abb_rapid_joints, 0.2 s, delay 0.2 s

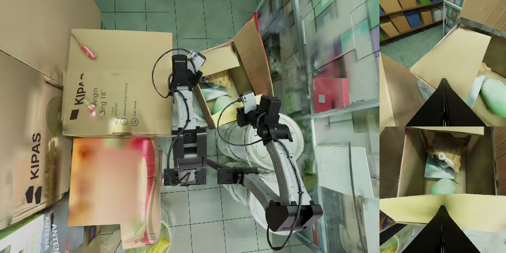R joints -1 73 52 -39 -12 -20, 312 -100 1119, 49 21 -84, 39 -92 0, 0. L joints 4 111 75 -9 30 25, 510 90 1099, 65 -46 -61, -56 -83 3, 0. Camera 148 187 1840, 12 -9 -99, 0 -100 9
T_ROB_R: MoveAbsJ [-0.5,72.6,52.0,-39.2,-12.3,-19.9], vmax, fine, tool0;
T_ROB_R: g_MoveTo 0.0;
T_ROB_L: MoveAbsJ [4.1,111.2,75.4,-8.9,30.3,25.0], vmax, fine, tool0;
T_ROB_L: g_MoveTo 0.0;

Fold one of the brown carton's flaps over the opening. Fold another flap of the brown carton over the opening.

T_ROB_R: MoveAbsJ [1.2,75.7,50.6,-34.7,-11.7,-18.3], vmax, fine, tool0;
T_ROB_L: MoveAbsJ [3.1,109.8,71.8,-7.3,30.6,26.3], vmax, fine, tool0;
